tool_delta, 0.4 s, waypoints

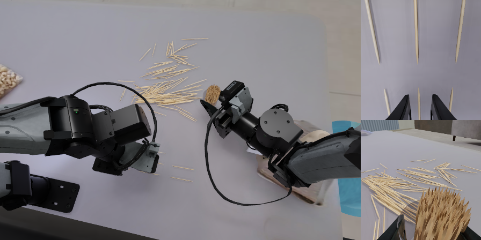R 28 496 248, -69 12 71, 72 0 69, 39. L -189 537 113, 1 100 1, -20 1 -98, 21. Camera 550, -9 93 36, 100 10 0

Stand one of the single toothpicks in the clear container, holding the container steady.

R502497502500501500492 L498500507499497499499
